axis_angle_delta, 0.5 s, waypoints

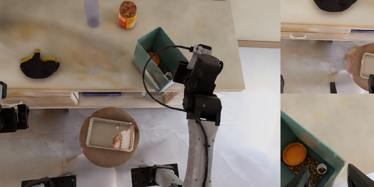R 389 -308 571, 73 -19 -65, -27 -96 -2, 45. L 266 260 562, 47 0 -88, -1 -100 0, 98. Camera 129 -26 1211, 25 -16 -96, -9 -99 14

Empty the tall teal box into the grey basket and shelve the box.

right position: 4.8 -0.8 -1.5; rotation: -0.02 -0.10 0.99 41.4; gripper: 4.5
left position: 0.0 0.0 0.0
